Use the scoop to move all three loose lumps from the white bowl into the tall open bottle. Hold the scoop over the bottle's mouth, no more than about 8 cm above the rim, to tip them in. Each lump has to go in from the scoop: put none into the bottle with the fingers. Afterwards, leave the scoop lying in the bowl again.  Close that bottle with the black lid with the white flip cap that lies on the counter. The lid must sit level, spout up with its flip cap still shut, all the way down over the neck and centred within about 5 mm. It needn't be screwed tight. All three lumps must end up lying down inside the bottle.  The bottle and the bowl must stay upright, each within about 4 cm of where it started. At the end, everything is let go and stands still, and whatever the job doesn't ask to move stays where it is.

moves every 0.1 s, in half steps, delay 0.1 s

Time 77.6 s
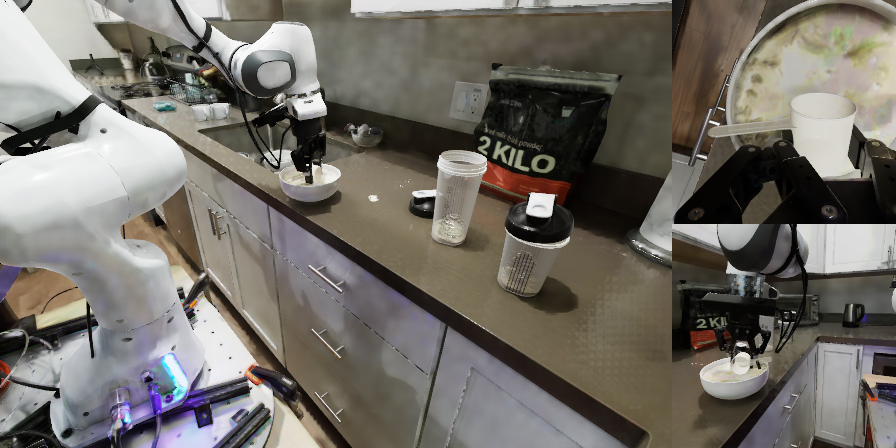C530 R486590458510599509542488590045e395480381

R500400494494500498490
R501420492492500497490
R502448490492502497490
R500476487491502497490
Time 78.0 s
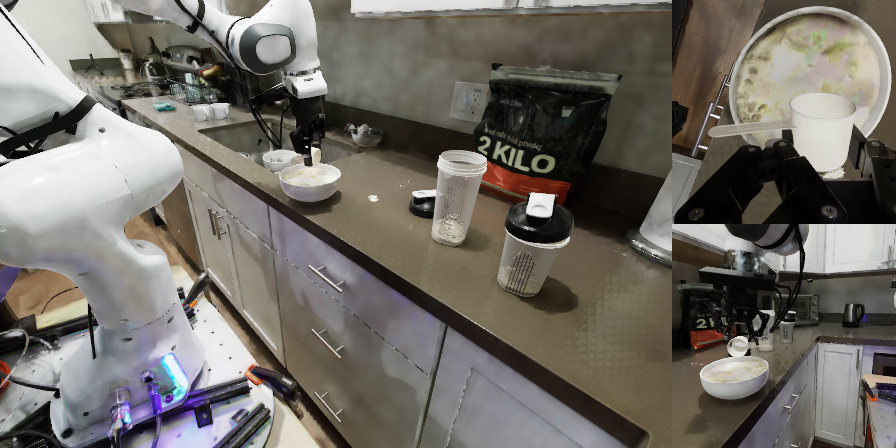C530 R485579459509599511541486590045e393480378

R502490484491504497490
R502492484490504498490
R502492484490504498490
R503492486492504499490
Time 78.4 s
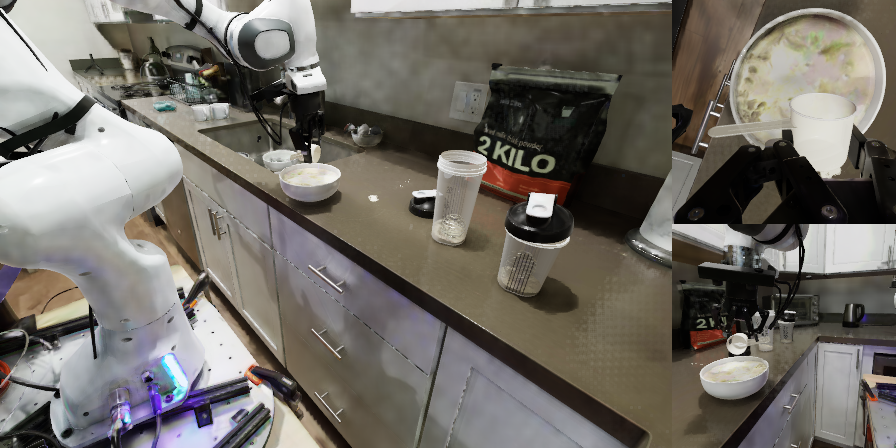C530 R485578459509599510541487590045e392480377

R503492486492504499490
R503492486492504497490
R503492486492504497490
R503492486492504497490
R503492486492504499490
R503492486492504499490
R502492488492504497490
R503492491494504498490
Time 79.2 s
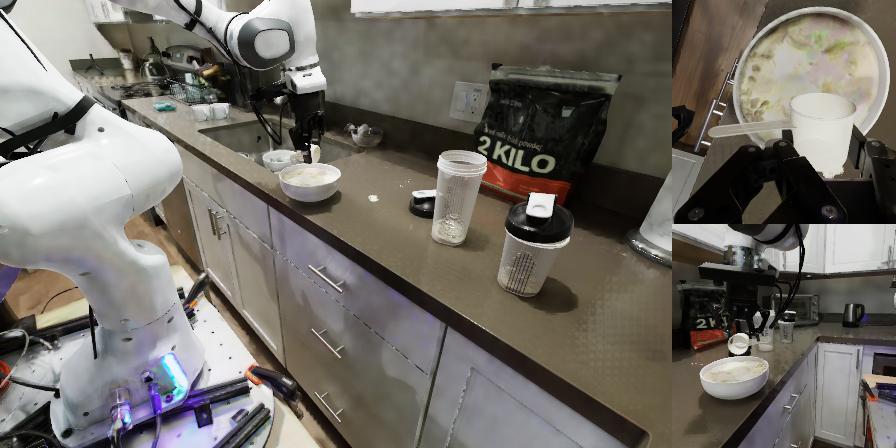C530 R485578458510599509541488591045e391480377

R503492492494504498490
R503492492494504500490
R501494492494504500490
R501494492494504500490
R503494492494504500490
R503492492494504500490
R502492494496504499490
R502492494496504499490
R502492494496504499490
R502494494496504499490
R502494494496504501490
R502494494
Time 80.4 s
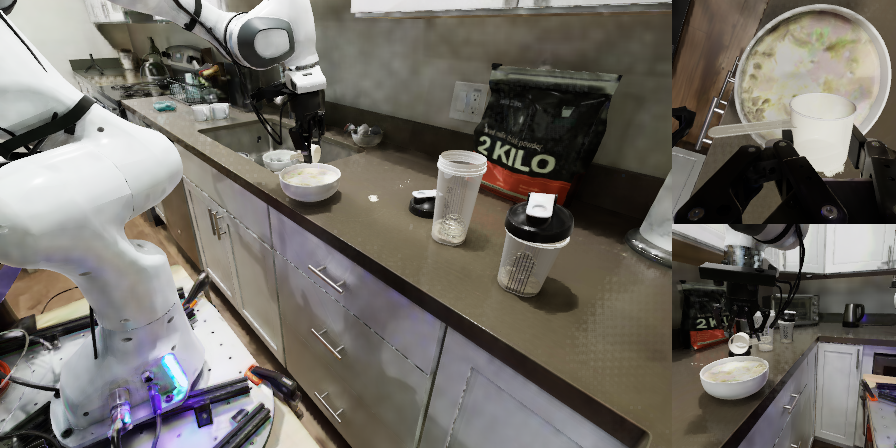C530 R486578458510599509541488590045e391480377

R502494494
R501494496
R501494496
R501496496
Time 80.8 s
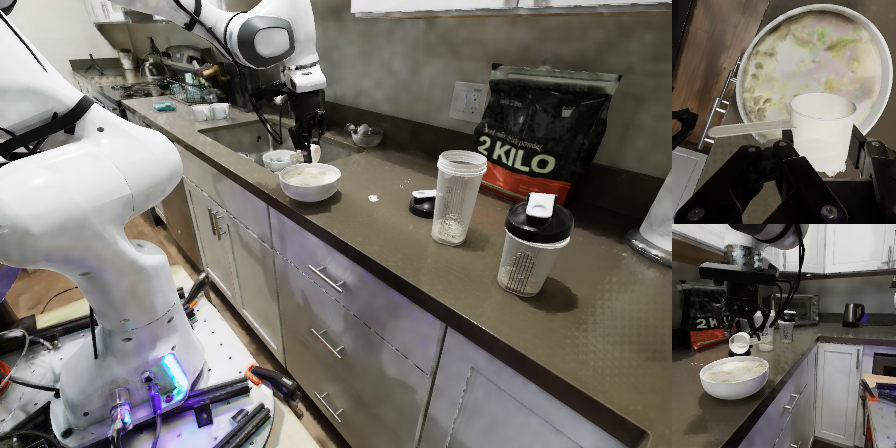C530 R485577458510599508541489590045e391480377

R503496497
R503498497
R503498497
R501498496
R503498497
R503498497
R503498497
R503498497
R503498497
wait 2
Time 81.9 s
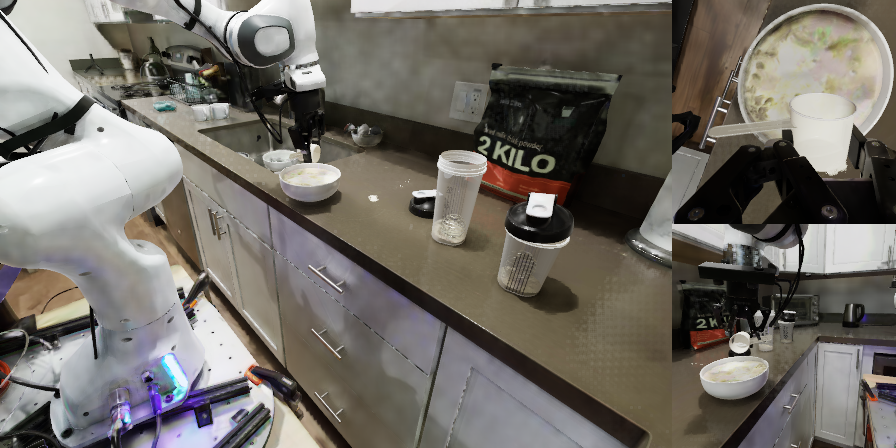C530 R485577457510599507542489590045e391480377

hold
hold
hold
hold
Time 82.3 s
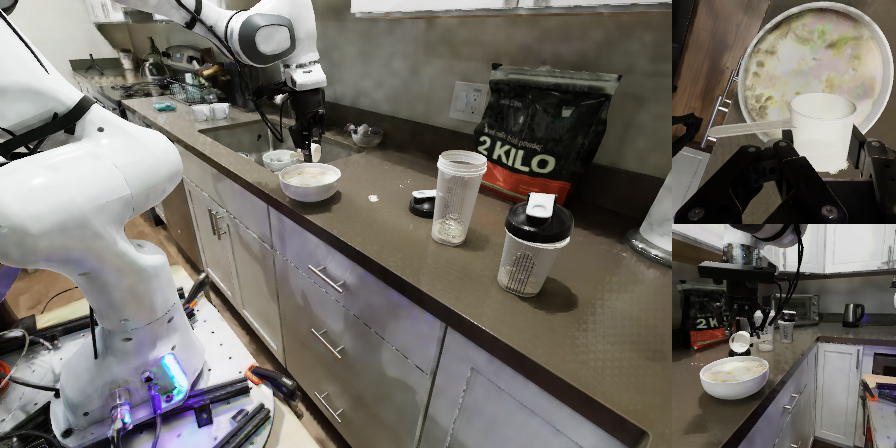C530 R486577457510599507542490590045e391480378

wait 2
R497500501e496502501
R497494503501496498490e495500496
R495488507501490496490e495498492
R492478510503484497490e495496483
R487468512505476498490e496490475
R483458513506468496490e496486464
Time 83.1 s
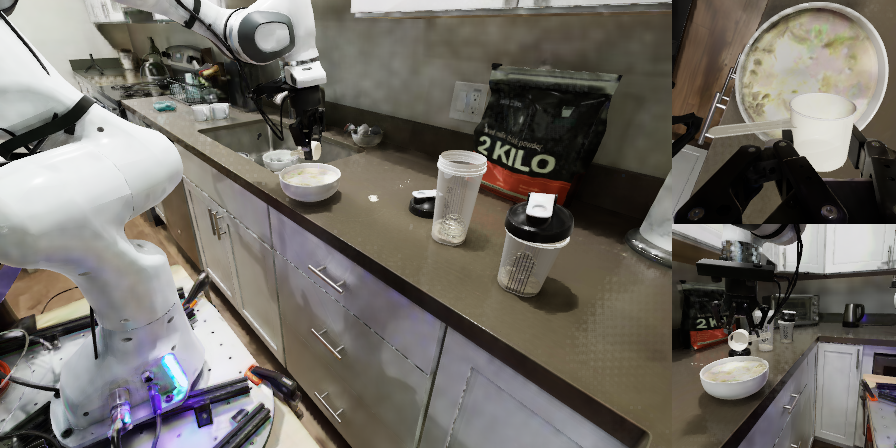C530 R486575458511599507540489591045e391481377

R480448514508462496490e499484457
R475444516508456496490e501480449
R472440518510450497490e507478445
R470436517510444497490e511474440
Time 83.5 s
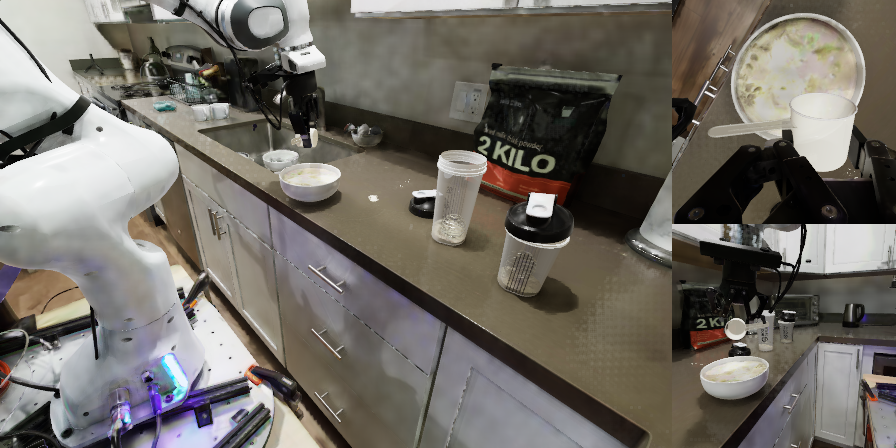C530 R484567461513598512524485596045e389479372

R470436517510440497490e519472435
R469436514510436497490e527468431
R469438514510434497490e534466429
R470440512510430497490e543466428
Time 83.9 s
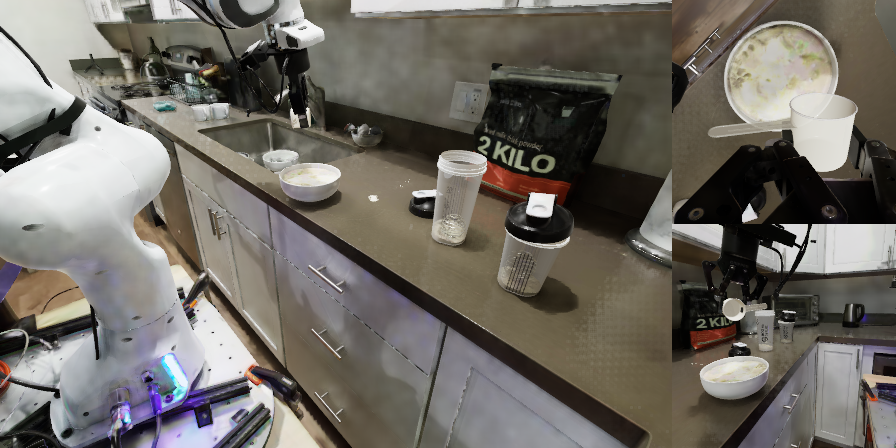C530 R481555463514597519496481598045e389477364

R470442512510426497490e549466429
R473448509508424495490e556466429
R476454508508422495490e563466431
R478462507508420495490e571468434
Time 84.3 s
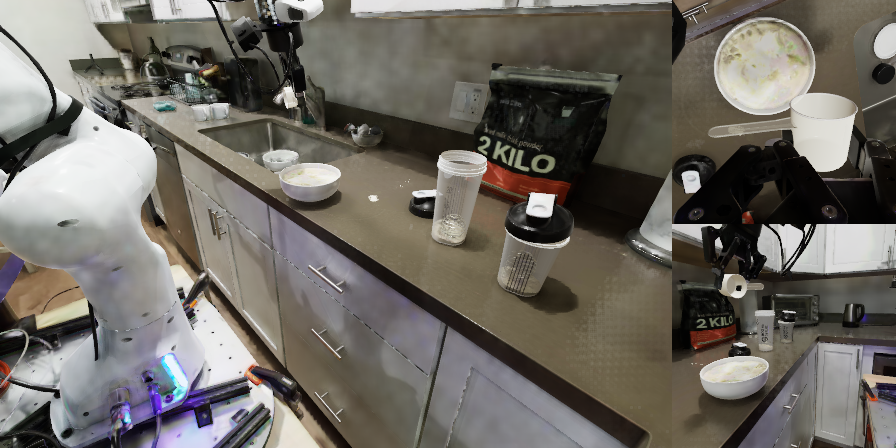C530 R477542464512595528462478590045e392474354

R480470508506418494490e576470438
R485478507507416492490e582472445
R488488509505414491490e587474453
R490498509504412489490e592476459
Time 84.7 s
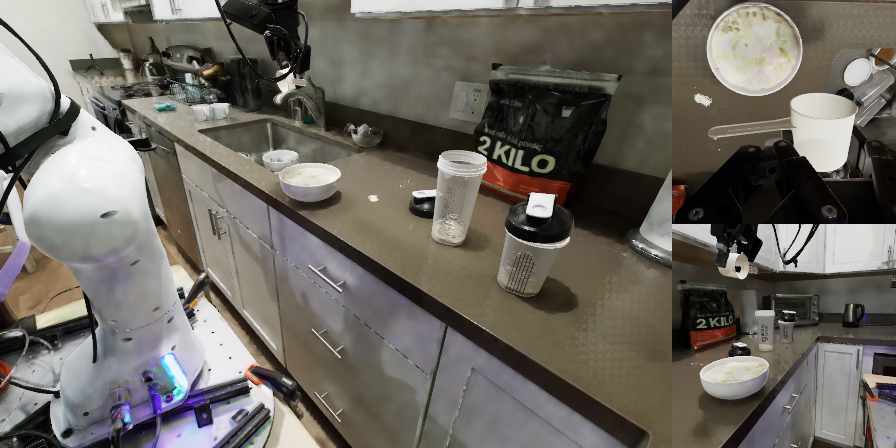C530 R475532463505593537426479564045e400470343

R494510511504412489490e594478468
R496522511502412488490e598480476
R500534513502412488490e599484485
R501544515501412485490e600486494
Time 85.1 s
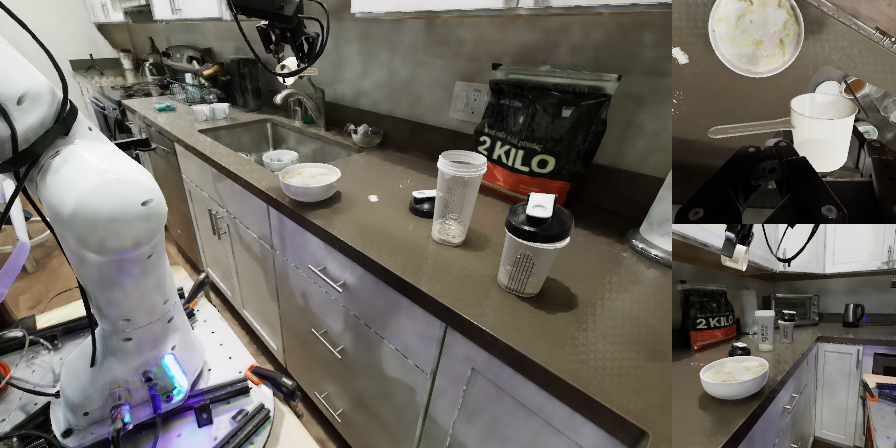C530 R475529462498592540407484532045e409469337

R502554518501410485490e599488504
R501562520499410485490e595490513
R501572520500410483490e592492523
R503580522498412482490e589494530
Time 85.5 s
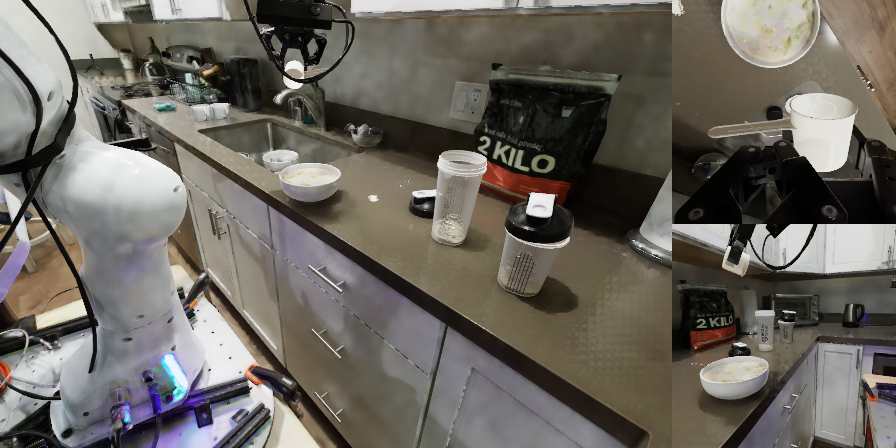C530 R477532462490591539401493491045e421467334

R501586522498412482490e583496536
R501590522496412482490e578498543
R499594521497412480490e571500549
R499596521497412480490e563500555
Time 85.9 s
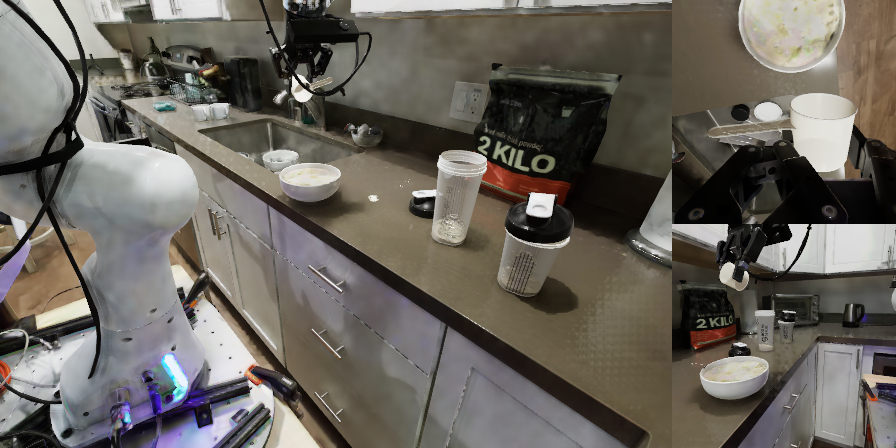C530 R479541463482593534415503447045e433467336

R497598520495414479490e555502558
R498598518495414479490e548502562
R496596516495416479490e541502564
R497594514494418481490e534504565
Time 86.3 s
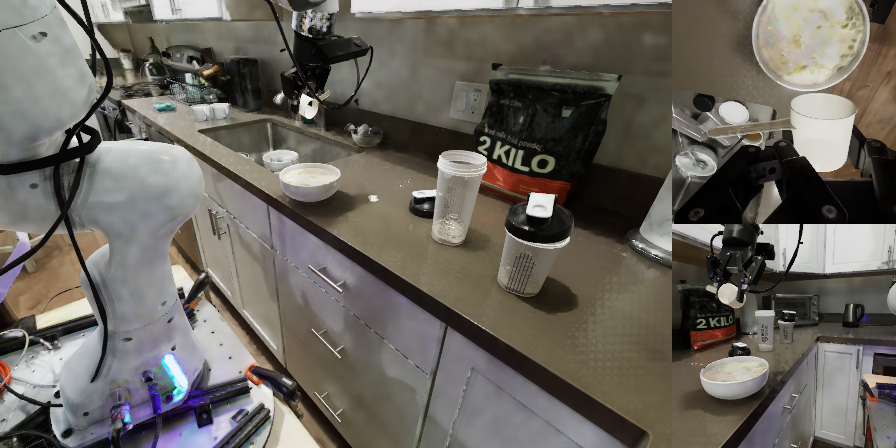C530 R480550463480594526440509421045e440468340

R498590512494418481490e527504565
R498586510494420481490e519504564
R498580510494422481490e513504562
R499574508494424481490e506502560
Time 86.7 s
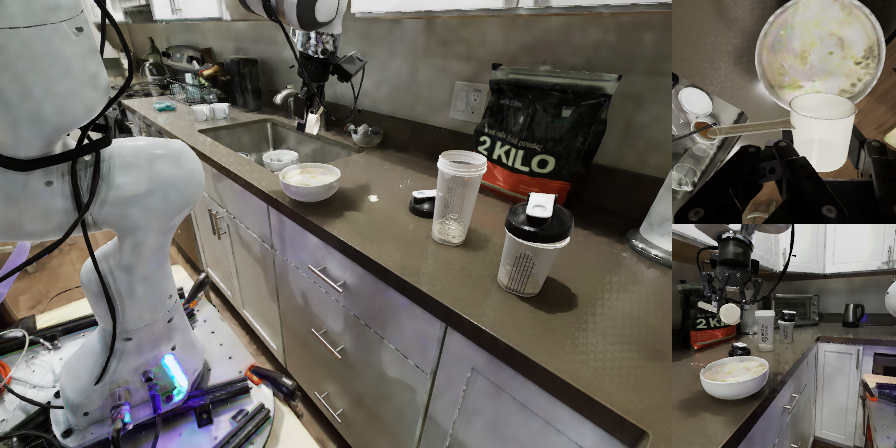C530 R481561464479596518474512404045e445468346

R502566507494428481490e502502558
R502560507494430481490e497502554
R502554505494432481490e494502551
R502548505495436483490e491502548
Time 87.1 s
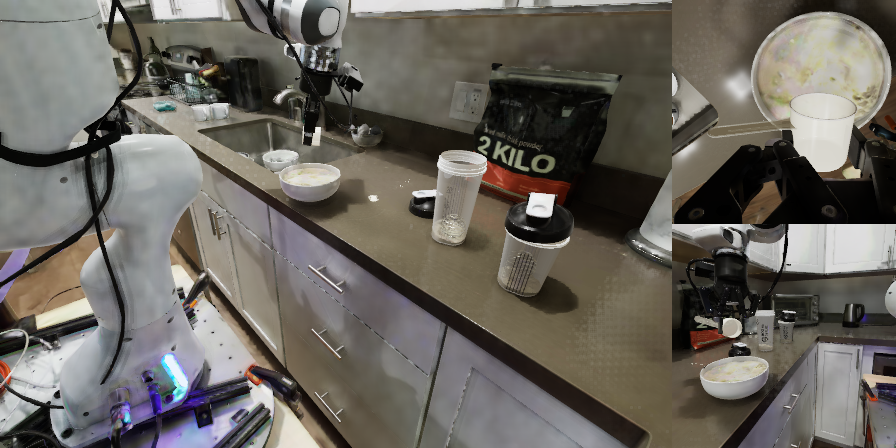C530 R483569463482598509507511401045e447469351

R502542505495440485490e488502545
R502538505495444485490e487500542
R502532507495448485490e484500537
R500526506496452488490e483500534
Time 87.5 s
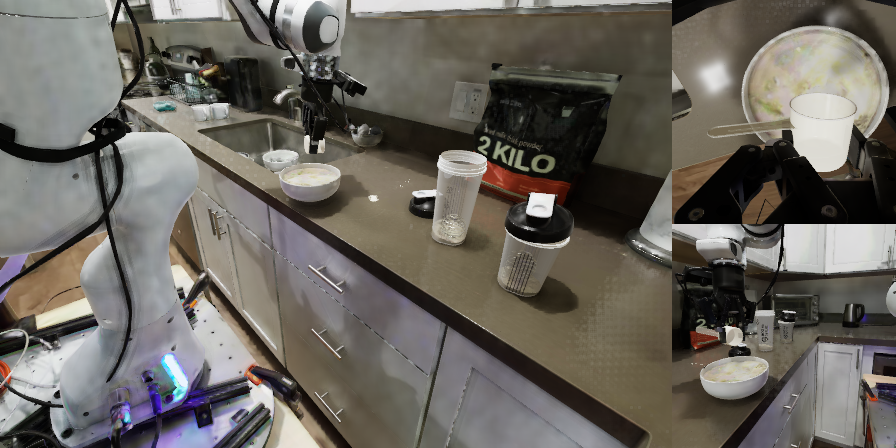C530 R485574463486599503533508406045e448469355

R499522508496458488490e483500530
R499518508497462490490e484500526
R497514508497468490490e485500522
R495512507498472493490e484500520
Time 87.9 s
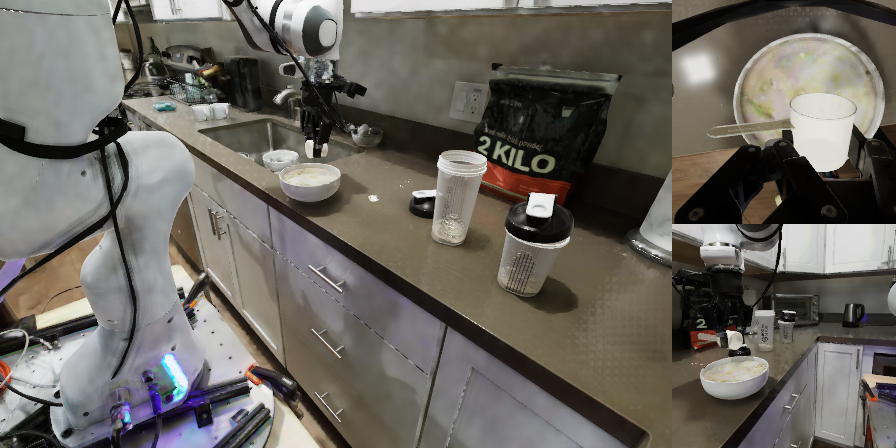C530 R486576462490599500549505413045e447470358

R493508508498478493490e486498516
R493508508498482495490e488500515
R490506509499486496490
R490506509499488496490
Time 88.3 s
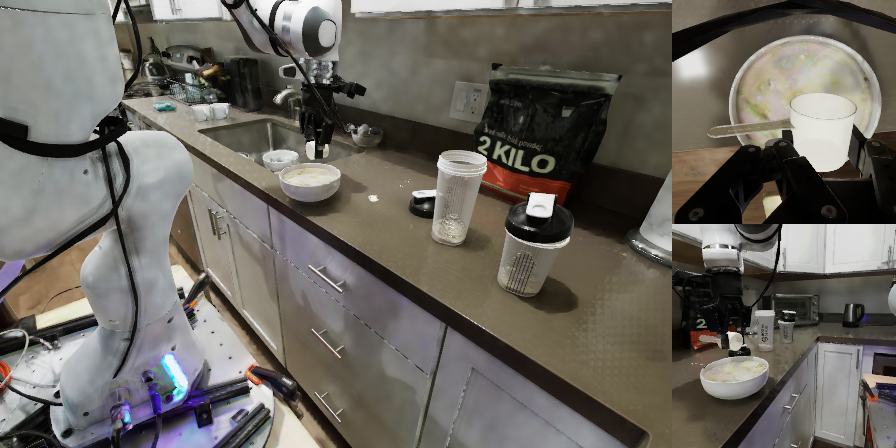C530 R487577462491600498554503416045e447470359

R490504509499488496490
R490504509499490496490
R490504511501490496490
R488504510501490496490
R488506510501490496490
R488506510501490496490
R488506510501490496490
R488506510501490496490
R488506510501490496490
R490506509501490498490
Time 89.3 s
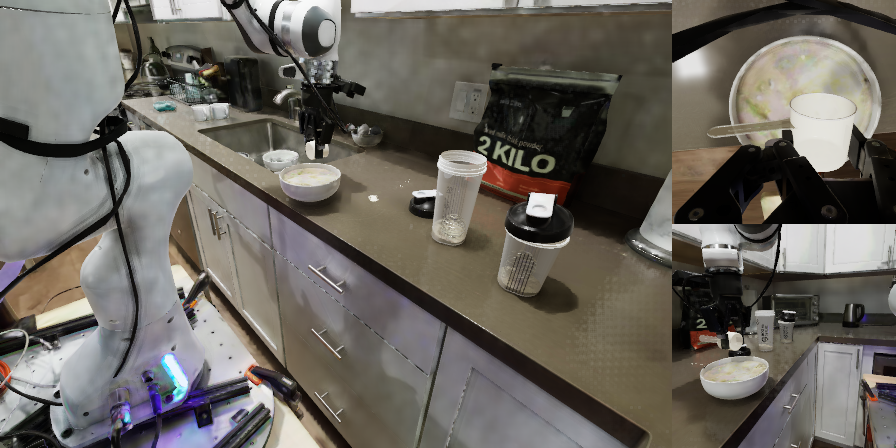C530 R486577463492600498556503417045e446470360

R493506508501494498490
R498506506
R501504503
R503504503
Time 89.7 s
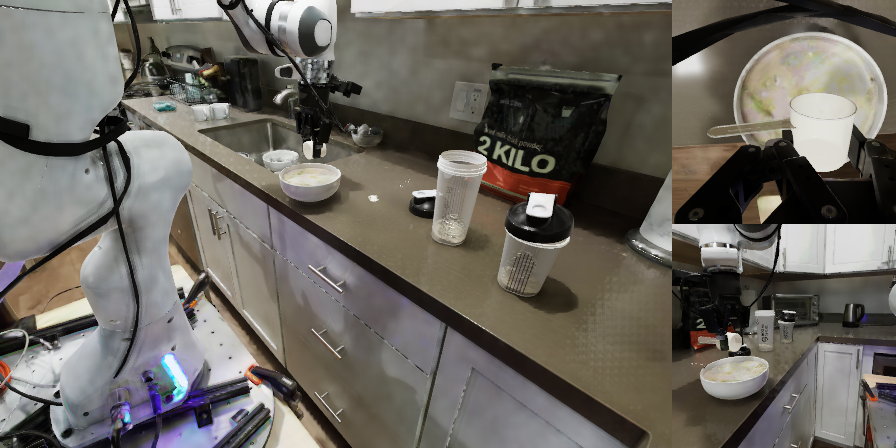C530 R485577463493600498558502418045e446470360

R503504503
R503504503
R501504503
R501504503
R501504504
R501504504
R501504504
R501504504
R501504504
R499502504
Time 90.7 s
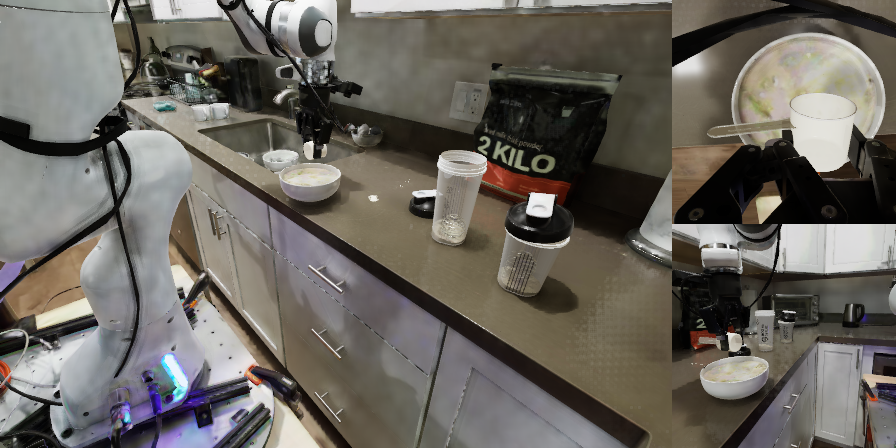C530 R485577463493600497558502419045e445470360

R499502504
R497502503
R497502503
R497524503
R499542504
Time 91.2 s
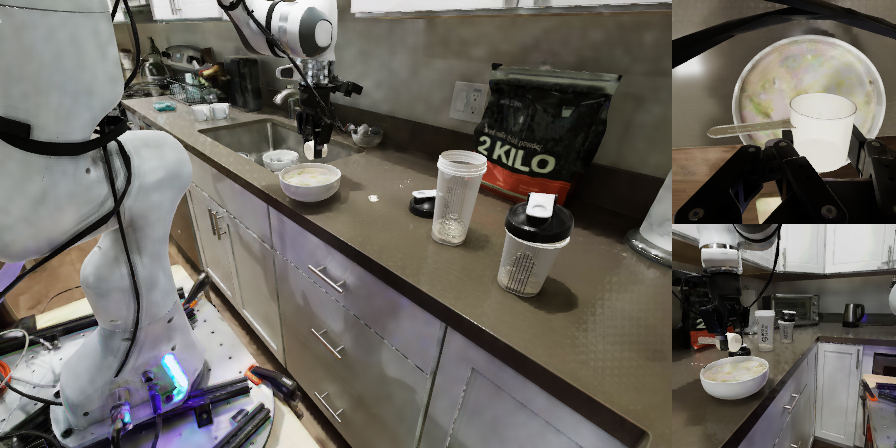C530 R486578463493600498558502419045e446470361

R497540503
R495544502
R495542502e546514496
R497542503
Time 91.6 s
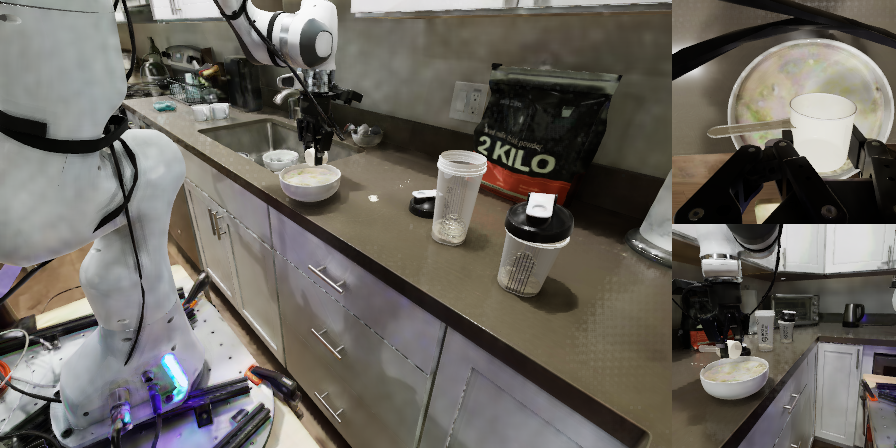C530 R486582463494600497559502419045e447470362

R494538506501502503490
R495534509
R494530511
R497528509
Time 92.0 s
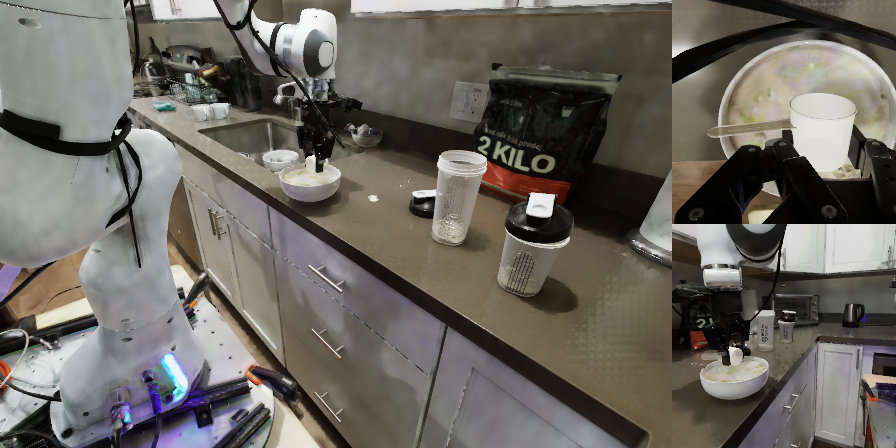C530 R486587463494600497560501420045e451471362

R497522509
R497520509
R498522510
R498520510
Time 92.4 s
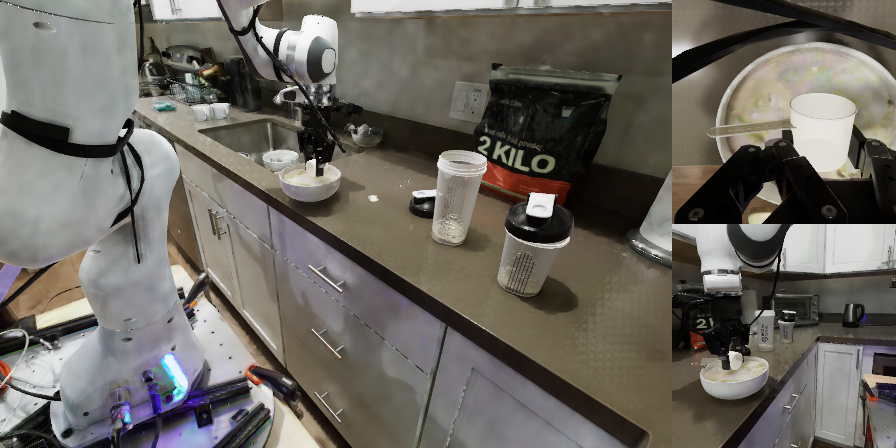C530 R486590463493600497560502420045e454473363

R497516509
R497510508
R497506508
R500506506
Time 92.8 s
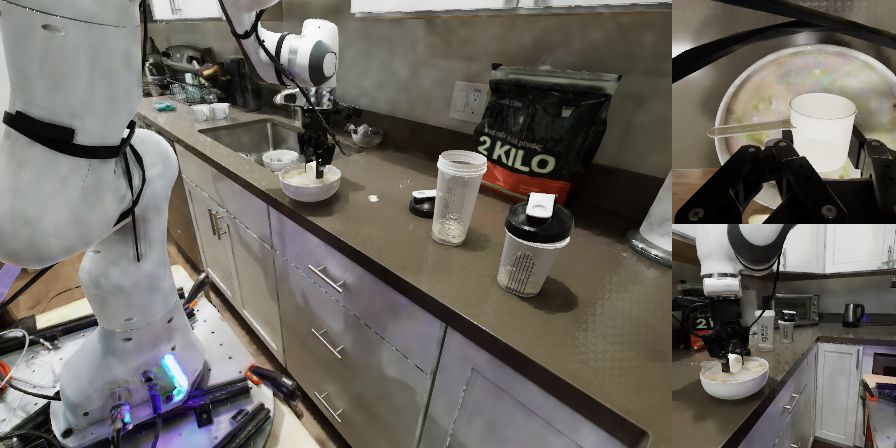C530 R486591464493600497560502420045e456473363

R500506506
R500506506
R499506508
R497506508
R498504506
R498504506
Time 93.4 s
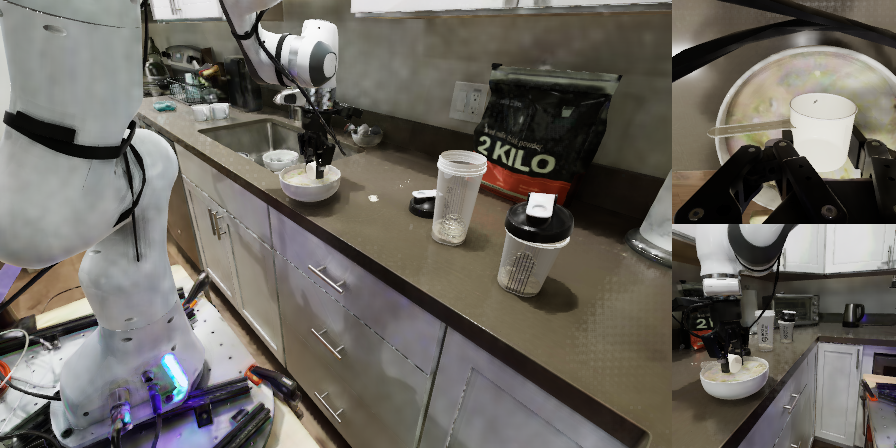C530 R486591464493600497560502420045e456473363

R499504504
R499502504
R499502504
R499502504
R499502504
R499502504
R499502504
R497502503
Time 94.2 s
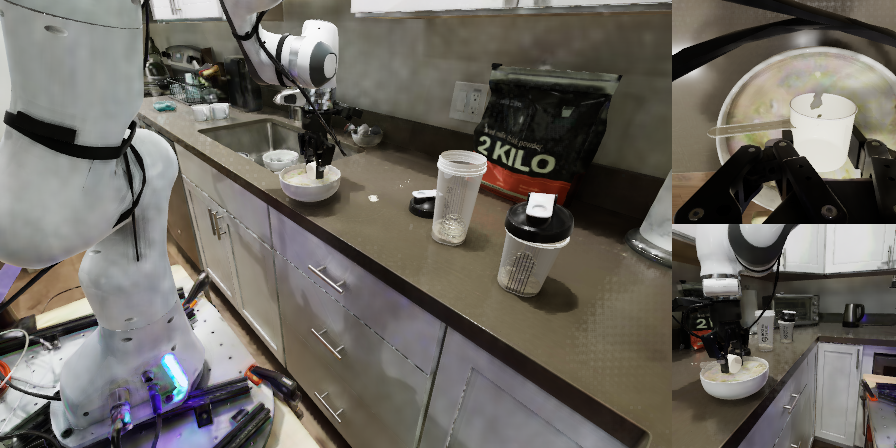C530 R486592464493600498559502419045e457474363

R497502503
hold
hold
hold
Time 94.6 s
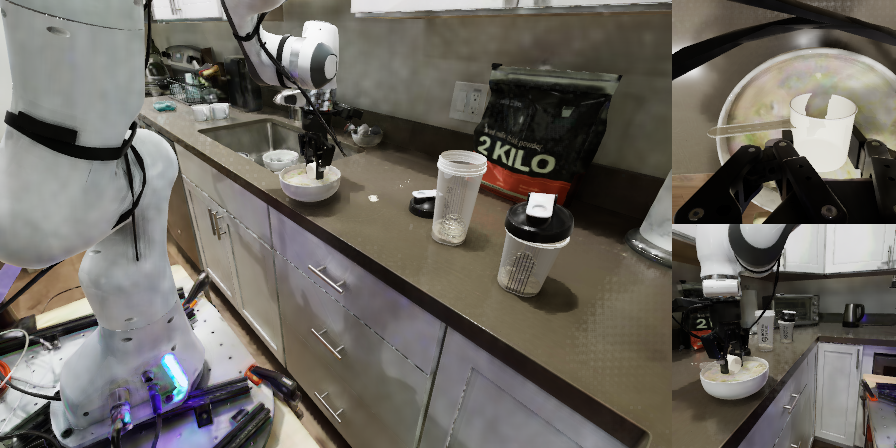C530 R486592464493600498558502419045e457474363

hold
R499502502
R501506503
R505508504
R509510505
